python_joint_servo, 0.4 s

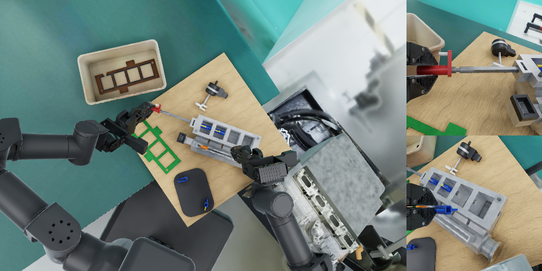R joints -40 -43 53 -113 -160 -16 -75, 412 -58 184, 5 42 -91, -77 -56 -30, 4. L joints -63 79 -112 -123 9 30 16, 405 289 96, 71 -22 -66, -70 -12 -71, 16. Camera 356 33 1532, 4 3 -100, 50 -87 0
right.servo_j([-0.704, -0.747, 0.924, -1.977, -2.789, -0.280, -1.307])
right.gripper.move(0.004)
left.servo_j([-1.101, 1.382, -1.958, -2.155, 0.164, 0.526, 0.281])
left.gripper.move(0.016)

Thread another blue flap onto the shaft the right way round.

right.servo_j([-0.744, -0.618, 0.862, -1.778, -2.924, -0.413, -1.355])
right.gripper.move(0.000)
left.gripper.move(0.000)
